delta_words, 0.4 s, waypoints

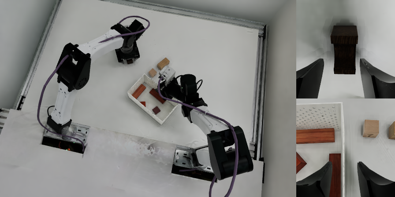R 58 912 309, -67 48 56, 65 3 76, 36. L -95 972 474, -9 96 25, 96 2 27, 51. Camera 998, 0 96 27, 100 0 0

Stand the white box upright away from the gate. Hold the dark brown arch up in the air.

R right 0 close 1 L right 2 up 2 away 1 tipaway 0 open 1
